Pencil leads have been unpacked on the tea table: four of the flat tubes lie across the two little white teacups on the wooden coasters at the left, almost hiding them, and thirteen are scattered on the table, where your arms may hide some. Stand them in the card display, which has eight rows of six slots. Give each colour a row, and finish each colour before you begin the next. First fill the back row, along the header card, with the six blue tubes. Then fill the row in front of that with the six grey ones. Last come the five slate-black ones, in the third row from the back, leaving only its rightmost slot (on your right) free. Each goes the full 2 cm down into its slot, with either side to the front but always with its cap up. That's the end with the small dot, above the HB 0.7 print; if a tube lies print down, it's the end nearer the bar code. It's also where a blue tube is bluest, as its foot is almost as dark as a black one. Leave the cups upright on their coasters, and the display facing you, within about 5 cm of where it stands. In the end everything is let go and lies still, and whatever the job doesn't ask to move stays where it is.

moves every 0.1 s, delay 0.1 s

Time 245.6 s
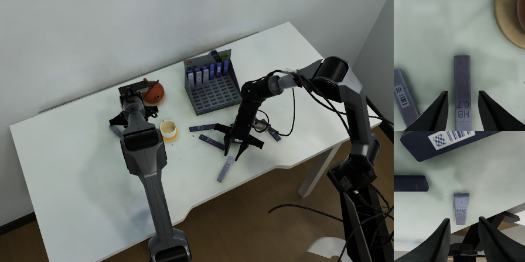C557 R529774397473582449589501455031 L447777435488594533594500535031

R497510500
R497508501
R498506501
R498506501
R498506501
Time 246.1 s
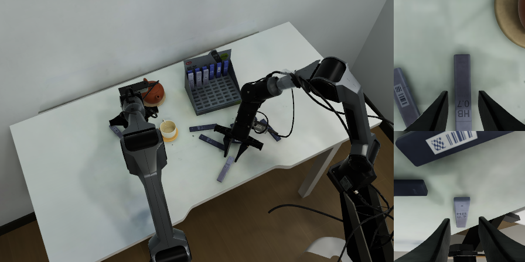C557 R529775397473581448589501455031 L447777434488594533594500535031

R498505501
R499504501
R499502500
hold
hold
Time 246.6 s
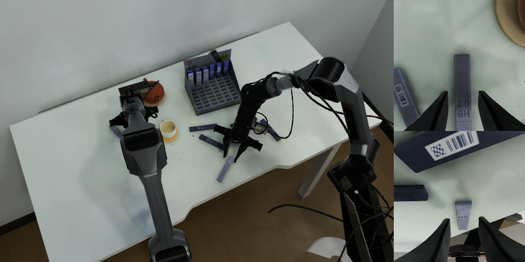C557 R529776397472581448588500453031 L447777434488594533594500535031

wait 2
R500504500 L501503500
R500507500 L501506500
R500508500 L501509500
R500508500 L501511500
R500508500 L501513500
R501508500 L502514499
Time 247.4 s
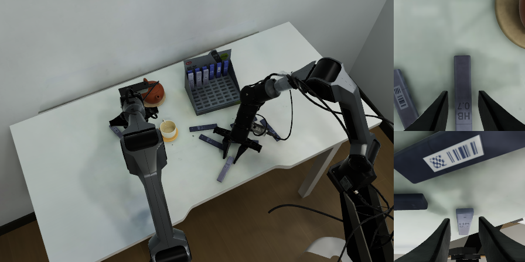C557 R528779397472581448588500453031 L447778435487593534594500535031

R501506500 L502511499
R501503500 L501509499
R502503500 L501507499
R502502500 L501506499
R502502500 L502506499
R502503500 L502506499
R502502500500500499478 L501505499498501500479
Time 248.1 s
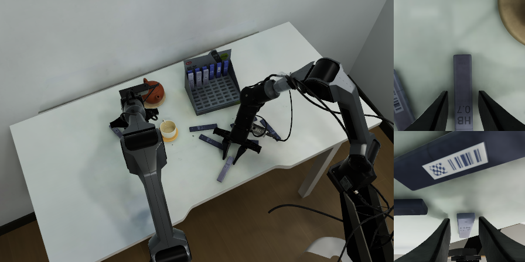C557 R528780397472580448588501453032 L447780435487593534594500535031

R501502500500500499478 L501503500499501500479
R501502500500500499488 L500501500499500500489
R501502500500500499493 L500501500499500500493
R501502500501500499493 L500501500499500500493
R501502500501500500493 L500501499499500500493
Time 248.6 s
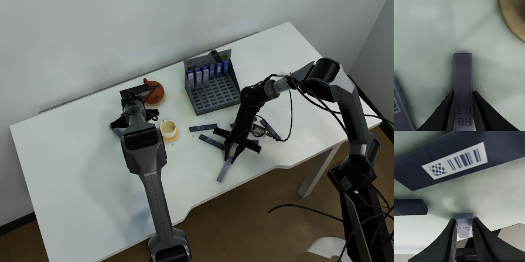C557 R528780397472580448588501453017 L448781435488593533594500535017

hold
hold
R501501499
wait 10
R501492500 L500496500
R501482500 L500492500
R501475503505499502490 L500486500
R499468507510498506490 L500481501
R496466514515498510490 L501474502502498500490
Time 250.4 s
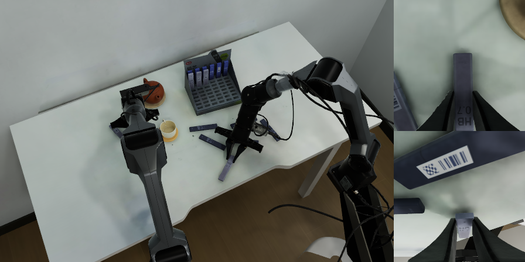C557 R530778398473582450588501453017 L448780433488594530594501535017

R495468520518498513490 L501468504504496501490
R495472527521498514490 L506463504505492501490
R495473531522497515490 L511461502506490502490
R495474534523497514490 L518463496505488501490
R495475536524497514490 L522468491504488501490
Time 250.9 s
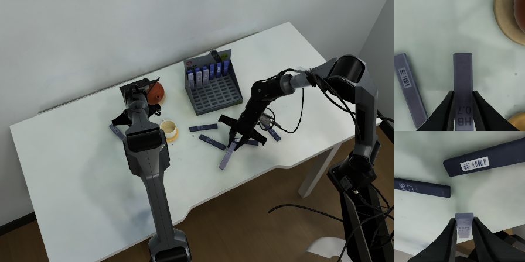C557 R530771406462588471588524458017 L450772432485594529590501543017

R495476538524497513490 L524475485503489500490
R495476540525498512490 L525480481502489500490
R495474540525498511490 L525484479502490500490
R495473540525498511490 L524486477502490500490
R494471540526498511490 L524487476502490500490
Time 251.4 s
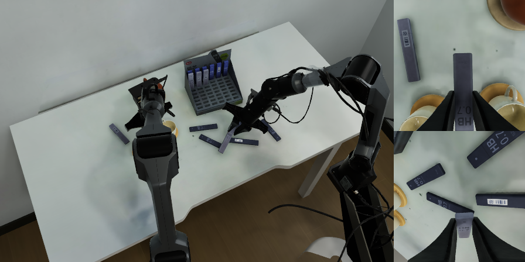C557 R530767420451587497584546472017 L461765424480594526582502557017

R494469540526498510490 L523488476502490500490
R494466539526499509490 L523490476502490500490
R494463538526500509490 L523491475503491499490
R494463537526500507490 L523494475503491499490
R494464536526501506490 L523496475502491499490
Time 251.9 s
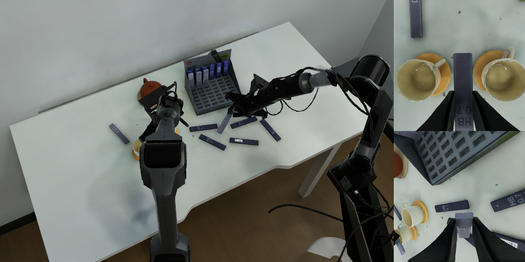C557 R530760435444579524580559493017 L471763413476595521573503568017

R493468534526501504490 L524500477502491500490
R493471533527501502490 L525502478502491500490
R492474532527502499490 L525507482502490499490
R493478530526503498490 L526511486502490499490
R492481529525503496490 L526515494503491499490
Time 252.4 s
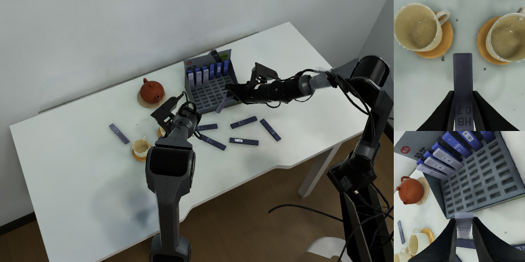C557 R529754448445566551580558512017 L481766403473595518564503577017

R491479528525503496490 L526519500503492499490
R489477528525503496490 L525519503503492499490
R489475527525504496490 L525516504503493499490
R489474525525504496490 L524510505505492499490
R490474524525505496490 L523506506506492499490
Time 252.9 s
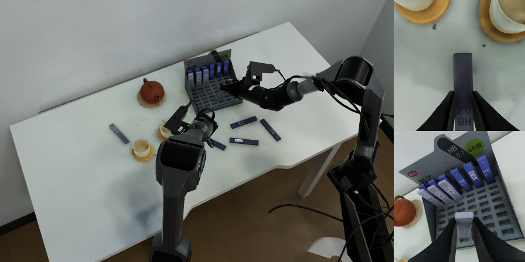C557 R528752458453552572587543526017 L490774401470594514553504584017

R490474522525505495490 L516506507506494499490
R490475520525506495490 L509508507504497499490
R489482518520505496490 L504509507503500498490
R488488518515504498490 L504509508503501498490
R486495518509502501490 L504508507503501498490
